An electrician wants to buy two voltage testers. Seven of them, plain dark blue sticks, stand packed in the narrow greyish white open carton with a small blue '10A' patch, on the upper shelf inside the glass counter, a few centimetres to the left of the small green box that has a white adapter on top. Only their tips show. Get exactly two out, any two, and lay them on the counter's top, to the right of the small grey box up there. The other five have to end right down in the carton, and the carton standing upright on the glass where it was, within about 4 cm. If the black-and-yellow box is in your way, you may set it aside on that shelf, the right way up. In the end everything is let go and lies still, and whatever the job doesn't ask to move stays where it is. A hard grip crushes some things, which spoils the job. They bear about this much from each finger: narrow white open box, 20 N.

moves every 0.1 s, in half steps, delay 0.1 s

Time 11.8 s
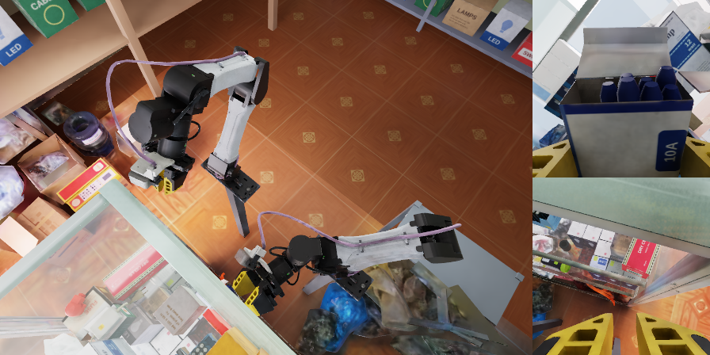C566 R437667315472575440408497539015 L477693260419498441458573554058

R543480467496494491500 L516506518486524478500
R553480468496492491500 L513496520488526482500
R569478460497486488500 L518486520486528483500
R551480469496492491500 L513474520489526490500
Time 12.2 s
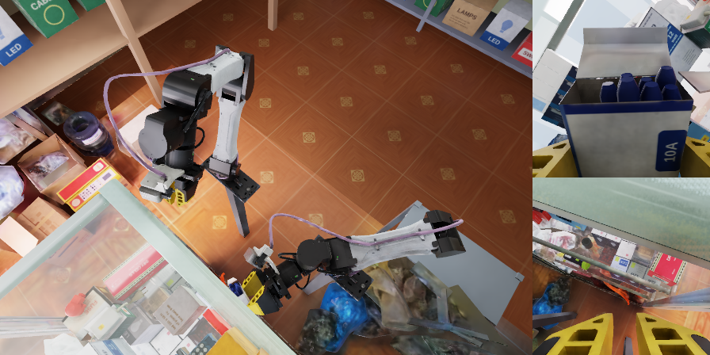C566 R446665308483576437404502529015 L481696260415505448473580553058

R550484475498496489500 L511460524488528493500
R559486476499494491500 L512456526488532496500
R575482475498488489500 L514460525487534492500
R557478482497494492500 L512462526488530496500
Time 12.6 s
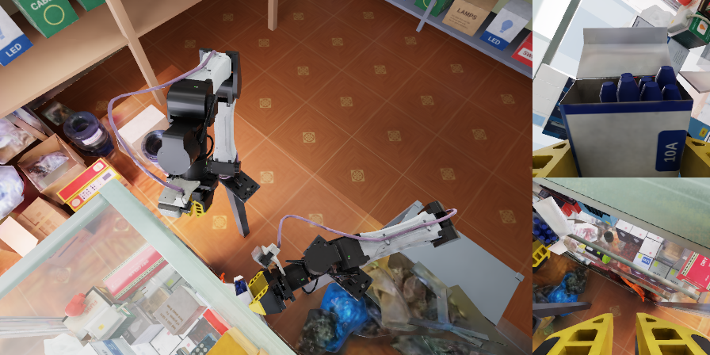C566 R457665302494578438402507519015 L484693261410508457483584551058

R555482486499496491500 L509460532488532496500
R562484489499494491500 L510458534488536496500
R576484489499490491500 L517452530486536497500
R559484492500494493500 L514450529487532502500
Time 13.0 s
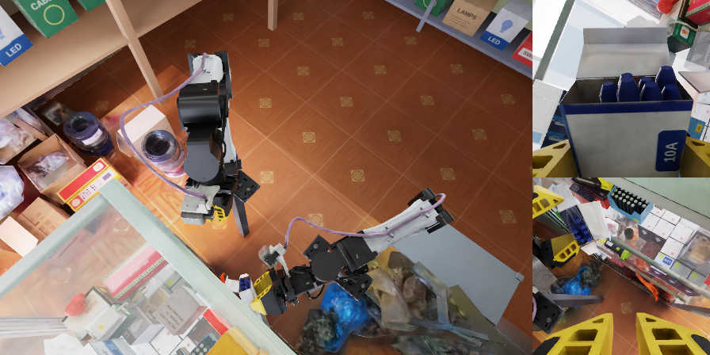C566 R469663299503579439401511510015 L485691261407513467494587550058

R559484495500496493500 L511454538486536500500
R562486500500496493500 L512458540485538495500
R578486502500492493500 L516456535484536494500
R556486502498496494500 L512460533486532497500
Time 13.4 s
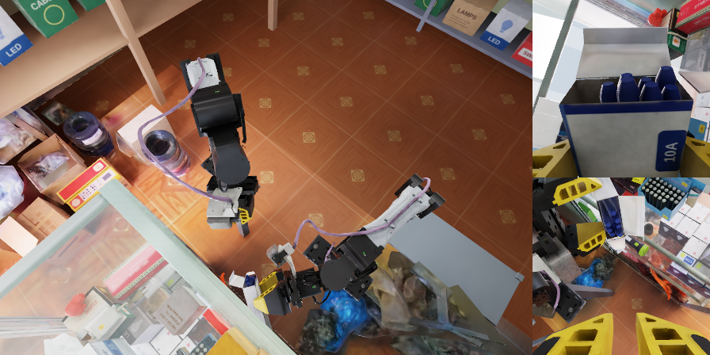C566 R482663298511580441401515501015 L488687262404515477503589545058

R547494481498498494500 L512466537488534496500
R548502464498498494500 L513468539487536494500
R548502459 L515468533488532496500
R537502447494500494500 L509474532490526499500
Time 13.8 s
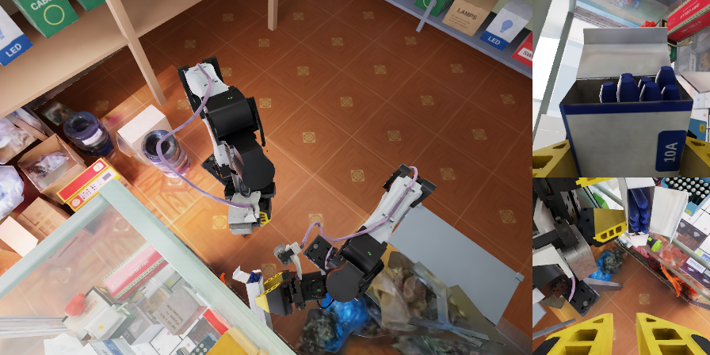C566 R491664296516582444401517497015 L489683263403519487512591541058

R520496442490502495500 L506482534494520502500
R510494441490502495500 L504486528497514502500
R507496445491502497500 L504482521495510503500
R505492461491500497500 L505480518496508505500
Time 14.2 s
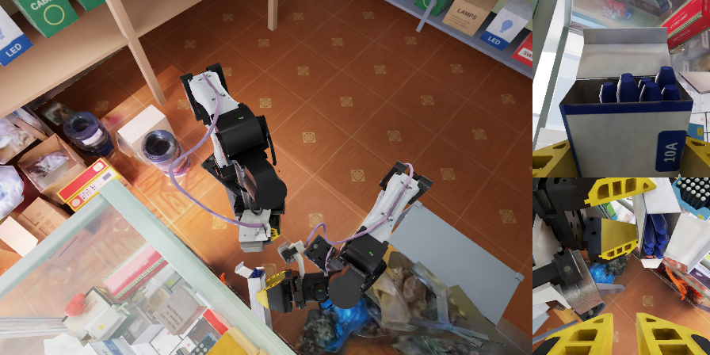C566 R495667289516582445402517497015 L490683265402520494517591538058

R505488468491498497500 L504480517496506505500
R503486472491498497500 L504482514496504505500
R502490470492500498500 L504486509
R505492471493498500500 L502492506
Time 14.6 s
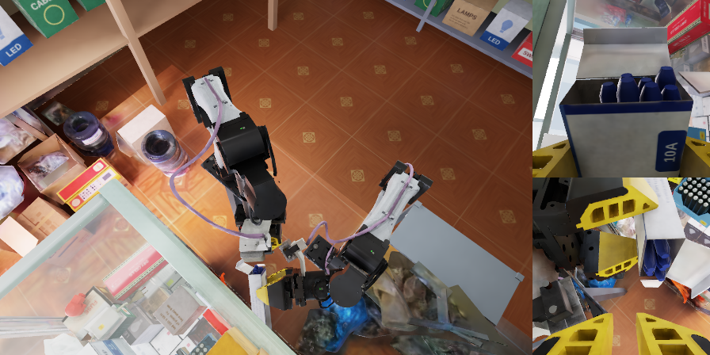C566 R496668285517581444402518497015 L490681267402519496516592536058

R505492471492498498500
R503490472492498498500
R502488470492500498500
R504488476492500498500
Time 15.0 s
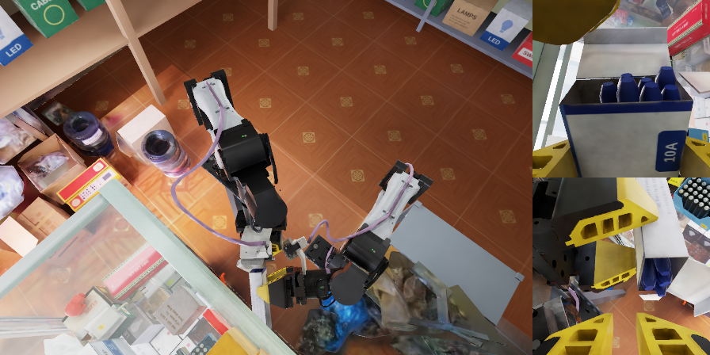C566 R496670283516581444402518498015 L490680267402518496516592536058

R505488478492498498500
R505488482492498498500
R507488481492498498500
R505488482492498498500
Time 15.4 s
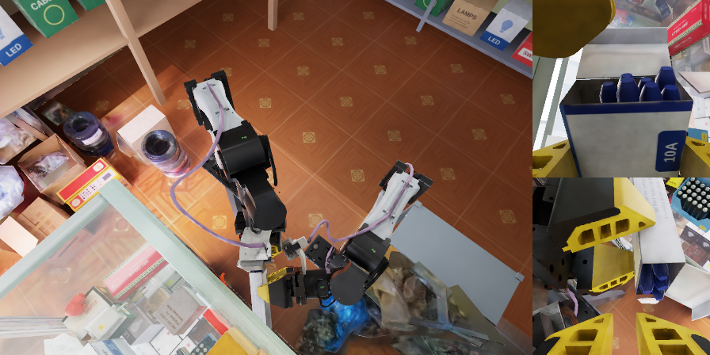C566 R495670282516581444402517498015 L490680267402518496516592536058

R505488482492498498500
R506488484493498497500
R506490487
R506494491
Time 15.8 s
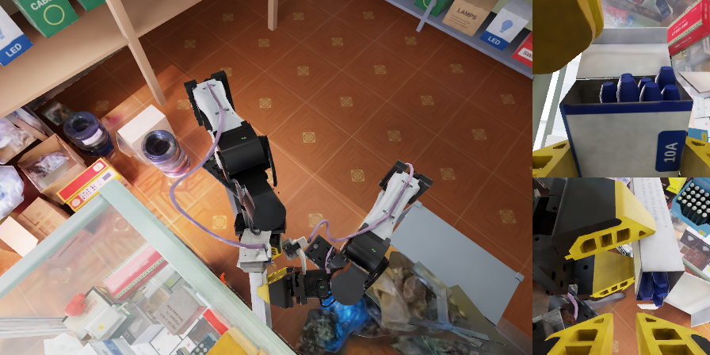C566 R495669280516580442402517497015 L490680267402518496516592536058

R505496497
R504498499
R504500499
hold
hold
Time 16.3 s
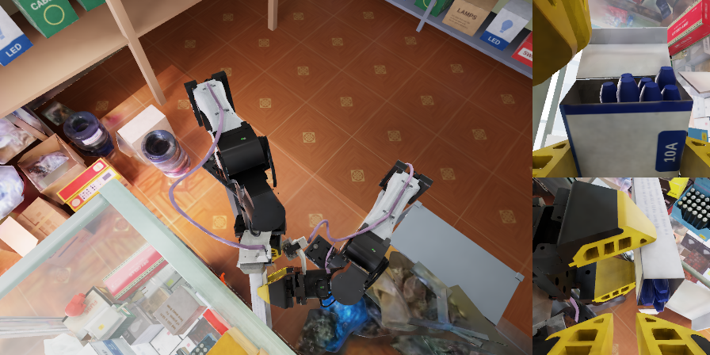C566 R495668280516579441402518497015 L490680267402518496516592536058

hold
hold
R491510501
R481520500
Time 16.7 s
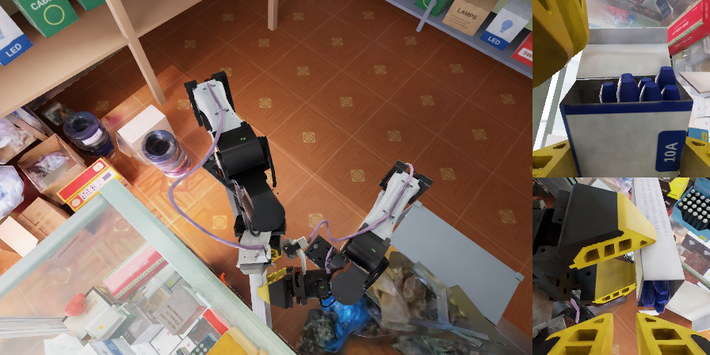C566 R495668279517579441402518497015 L490680267402518496516592536058

R476532504
R474540512
R479524519
R478516524
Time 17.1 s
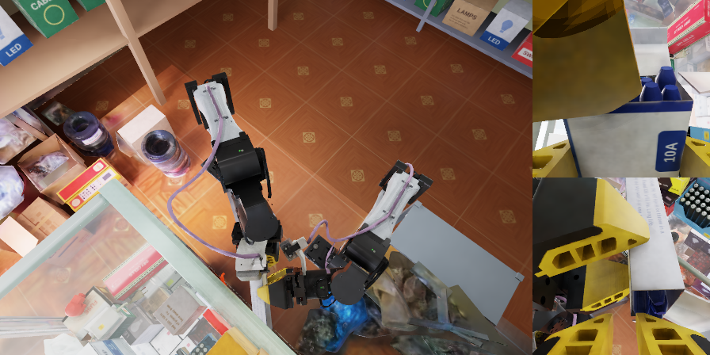C566 R494673277519579442402520496014 L490680267402518495515592535058

R476522522500502507500
R476528525502502506500
R475526524505502508500
R474518519503502508500
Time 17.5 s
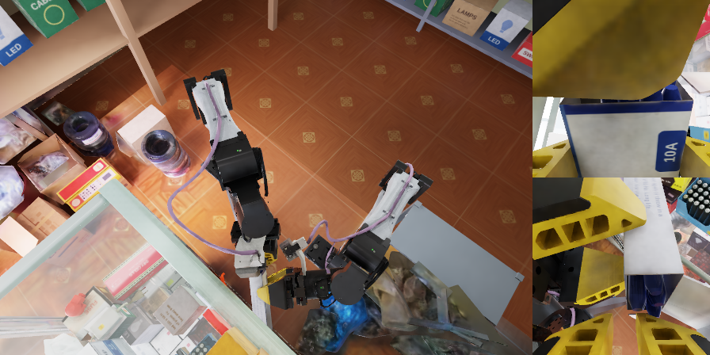C566 R494677279520579442402521495014 L490680267402518495515592535058

R474510519499502506500
R476514522500502507500
R475518524500504507500
R476514522500502507500
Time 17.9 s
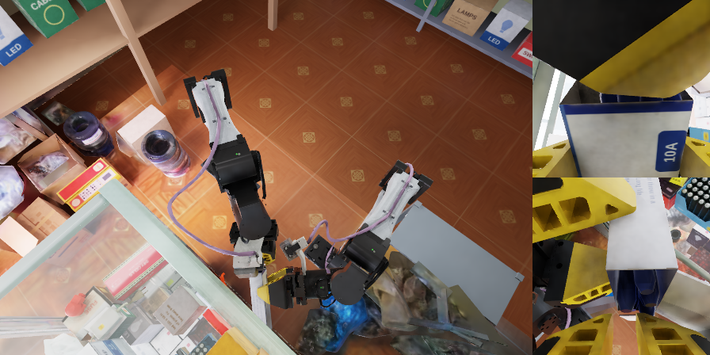C566 R493679279521579442403522495014 L490680267402518495515592536058

R475510521501504509500
R475510521504504509500
R474508519504504509500
R474508519504504509500
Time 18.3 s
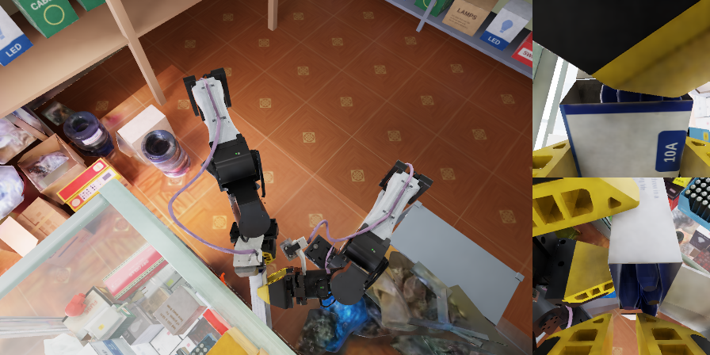C566 R493679280522578441403523494014 L490680267402518495515592536058

R474508519504504509500
R474508519504504509500
R476508518504504509500
R479508516505504508500
R488508510503504505500
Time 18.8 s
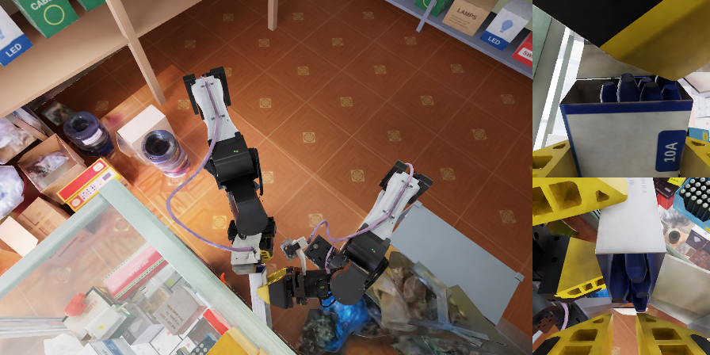C566 R491680281519578441402520495014 L490680267402518496515592536058

R497502507
hold
R504494499
R506496498
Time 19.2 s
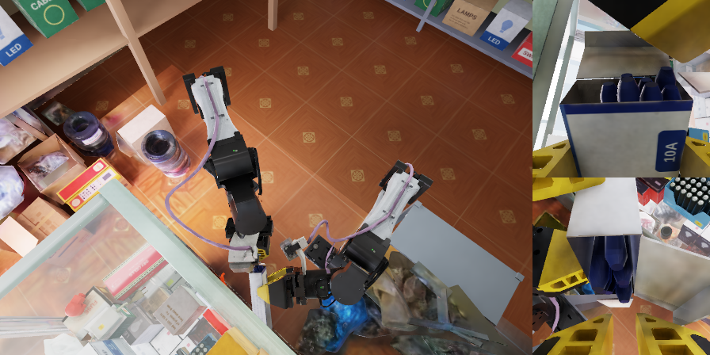C566 R489681282516580442402518497014 L490680267402518496515592536058

R506496498
R506496498
R503496498
R503496498
R503496498
R503496498
R501496497
R502496492
R501496487
R502496484
R502498482
R504502476
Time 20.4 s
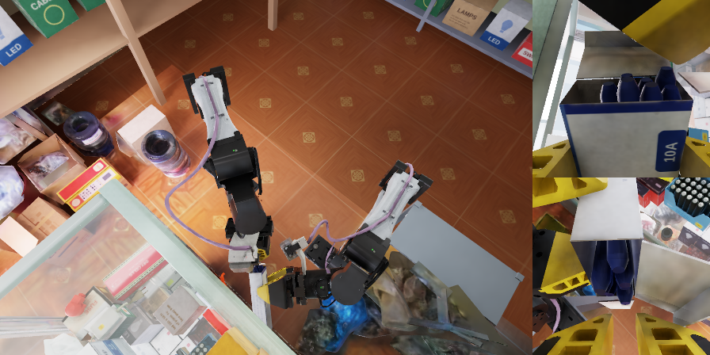C566 R490681282517579441402518497014 L490680267402518496516592536058

R504504476
R501506480
R502502484
R501500487
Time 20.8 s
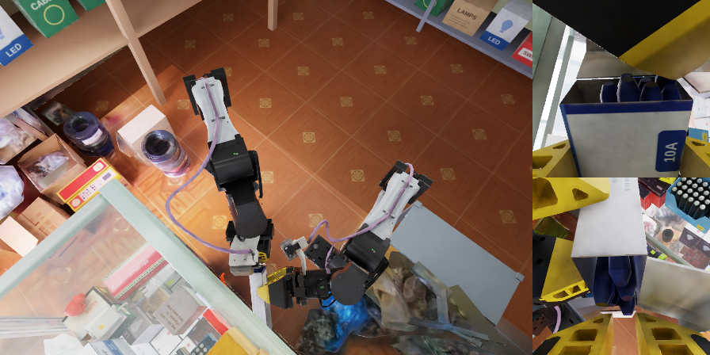C566 R490681280517579441402519497014 L490680267402518496516592536058

R501500487
R501500487
R501502490
R499502496
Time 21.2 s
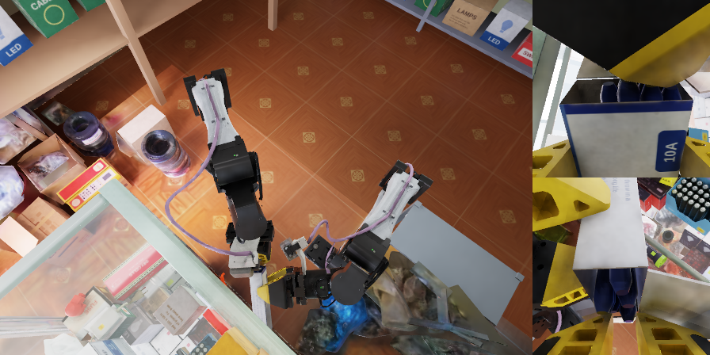C566 R490681279517579441402519497014 L490680267402518496516592536058

hold
hold
R499502498501498502495
R500502500501498502495
R500502500501498502494
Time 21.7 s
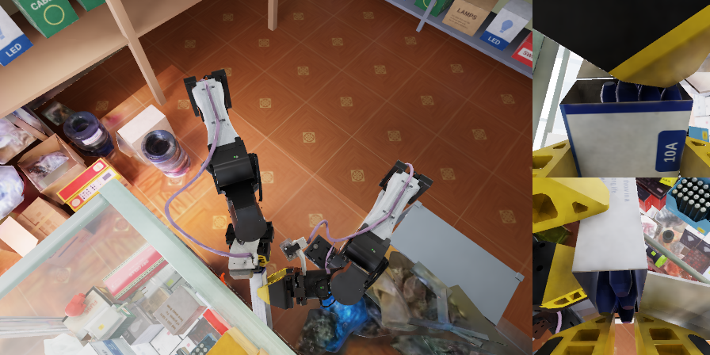C566 R490681279517579441402519497011 L490681267402518495516592536058

R501502502501500502495
R501500502500500500495
R500500500500500500495
R501500502500500500495
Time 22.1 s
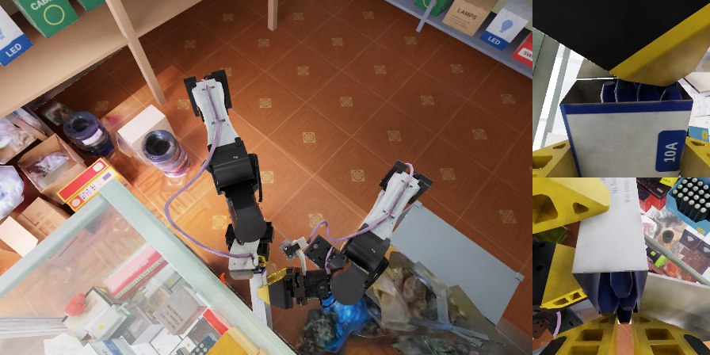C566 R490681279517579441402519496009 L490681267402518495516592536058

R501500502500500500505
hold
R499494517
R496488531
R495484539
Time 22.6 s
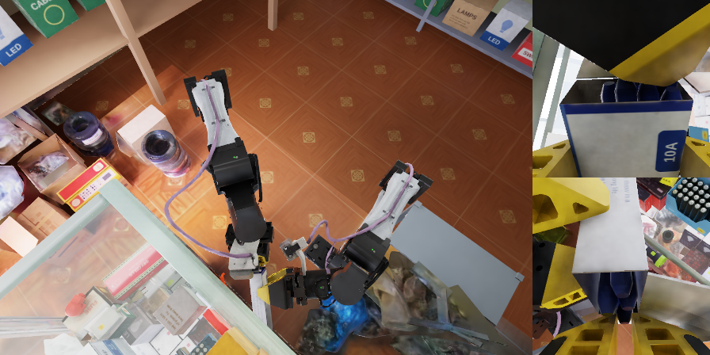C566 R490681279517579442402519496009 L490680267402518495516592536058

R495484539
R495486539
R495488537 L501504494
R494488535 L501504494
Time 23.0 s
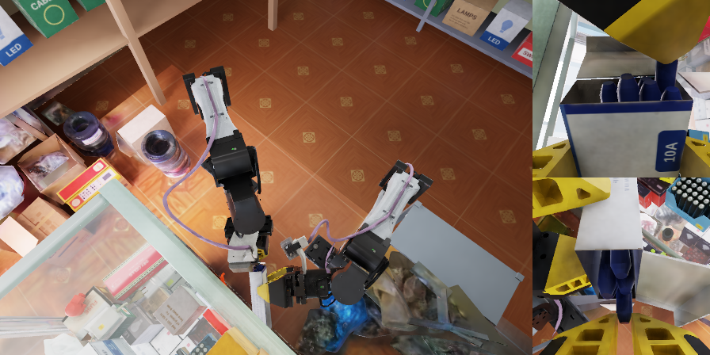C566 R489679282518579442402519496009 L490680268402518497516592535058

R494488535 L501504494
R494488535 L501502497
R493488533 L501504497
R494490530 L501504497
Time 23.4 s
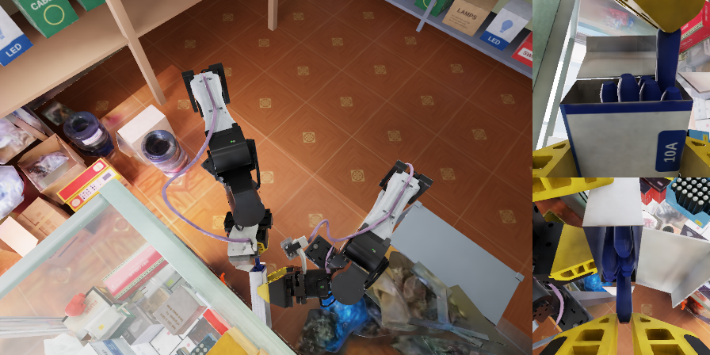C566 R489678285518579442402519495009 L490680268402518497516592535058

R493492526 L501502497
R494494520 L501502497
R494494516 L502502496
R495496515 L501502497
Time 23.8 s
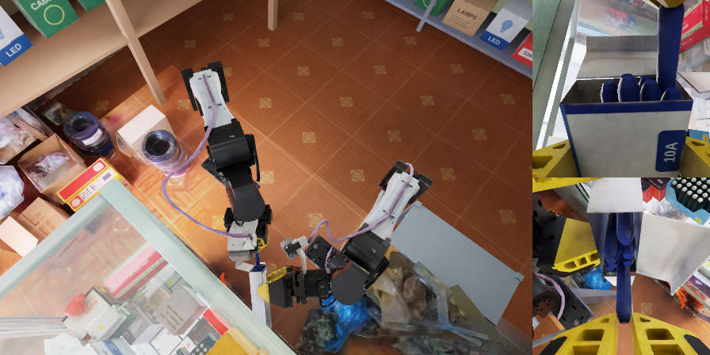C566 R489677287518579442402519495009 L490680268402518497516592535058

R495496515 L501502497
R494496513
R495498508
R497502502
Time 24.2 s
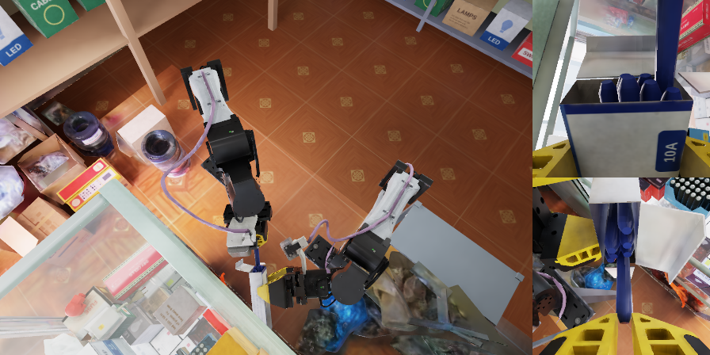C566 R489676289518579441402519496009 L490680267402518496515592535058

R499506498
R499506498
R499504498
hold
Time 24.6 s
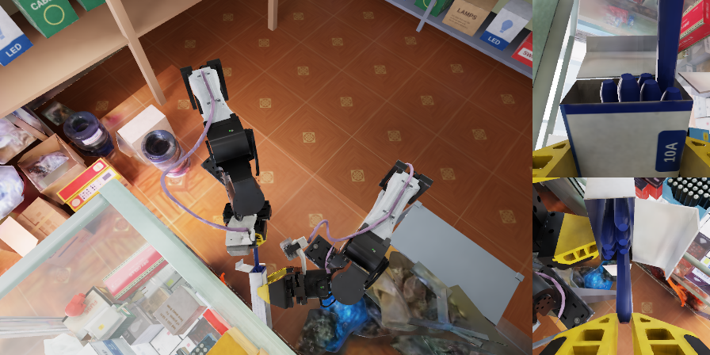C566 R488676289517579442402519497009 L490680267402518496515592535058

hold
hold
R499490517
R496480538
R492468565
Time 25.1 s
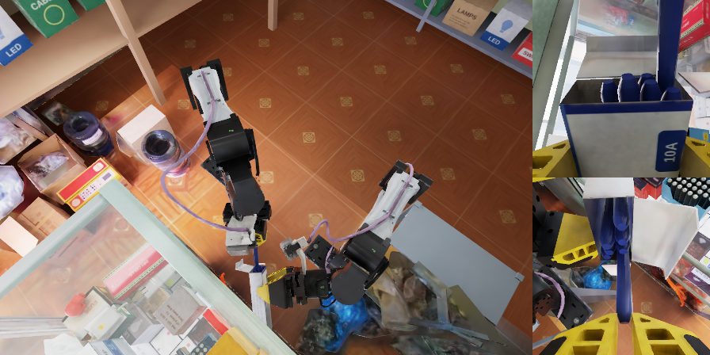C566 R488676290517579442402518497009 L490680267402518496515592535058

R490458583
R486454588
R477442593499504498500
R469434596498506497500
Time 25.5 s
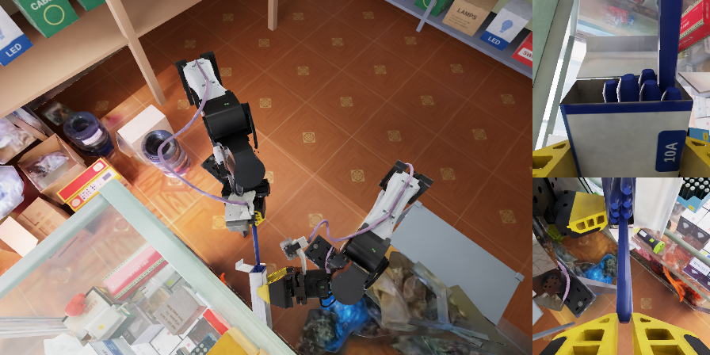C566 R488670301518578441402519495008 L490680267402518496515592535058

R449418576485512491500
R428410551475518488500
R421408540468522487500
R430408536466518491500
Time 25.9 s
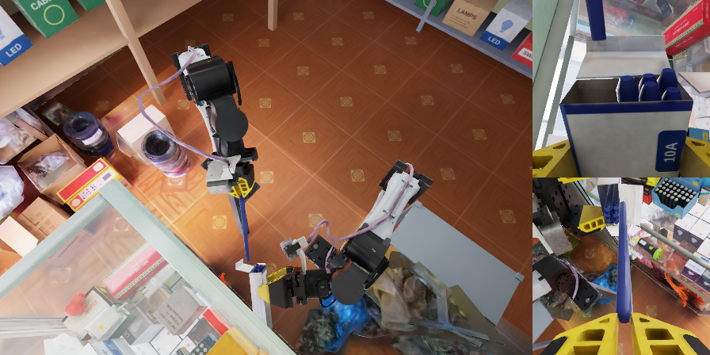C566 R479656312517570431403524501008 L490680267402518496515592536058

R447412532466512498500
R452412529464512504500
R455430493473512510500
R456448462483512514500
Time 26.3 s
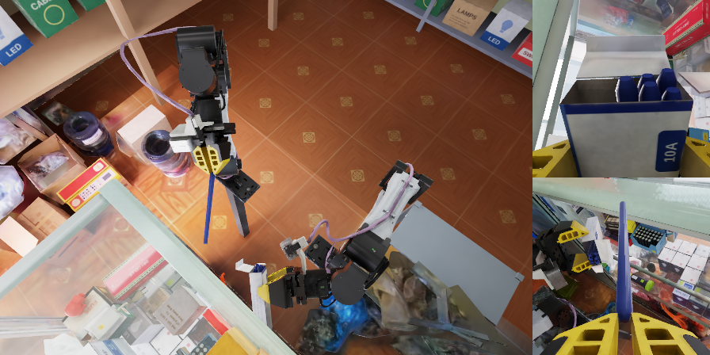C566 R467642318506554416405528511008 L490680267402518496515592536058

R465460446488510515500
R470474424495506515500
R468484414500508514500
R459486412500512514500
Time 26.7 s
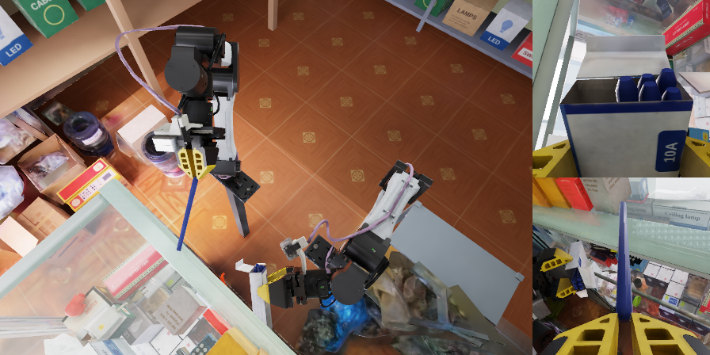C566 R460638311496551414404523518008 L490680267402518496515592536058

R452490412499514517500
R447490415499516517500
R447490418498516518500
R443492420499516517500
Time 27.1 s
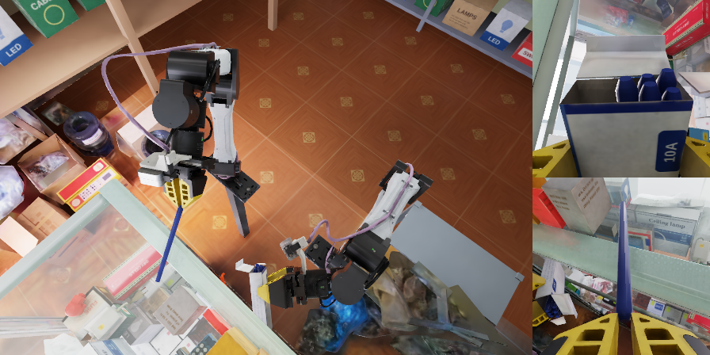C566 R454640297486556418405516527008 L490680267402518496515592536058

R440496419499516517500
R439494425498518516500
R438496426498516516500
R439500428499516517500
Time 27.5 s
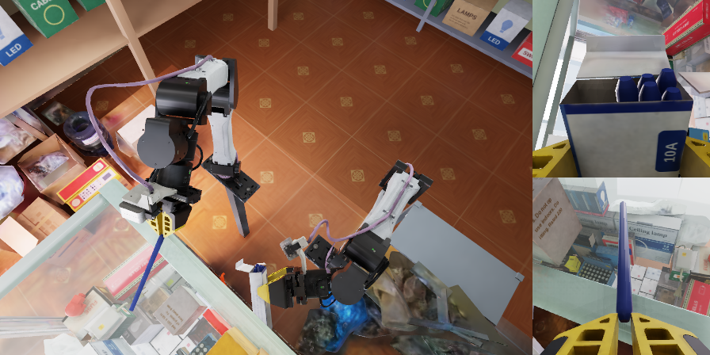C566 R446644285476559423407509536008 L490680267402518496515592536058

R440502434501514516500
R455498448499510513500
R461498459496508512500
R468502469497506509500
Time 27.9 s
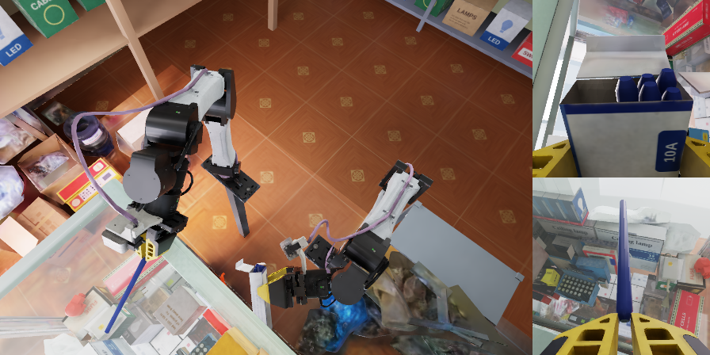C566 R438648276467560427410503543008 L490680267402518496516592536058

R471508471498506508500
R473516473500504507500
R478516474502502506500
R480516477
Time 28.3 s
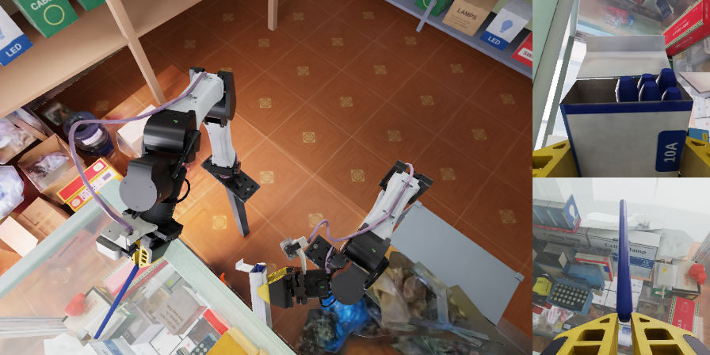C566 R436649273463558427411501546008 L490680267402518496516592536058

R484516482
R485522484
R486522485
R489518490
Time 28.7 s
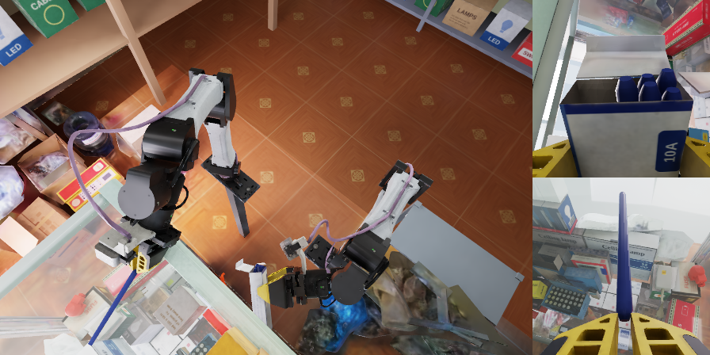C566 R434651271463558428411500546008 L490680267402518496516592536058

R491506494
R493502497
R493502500
R493502500
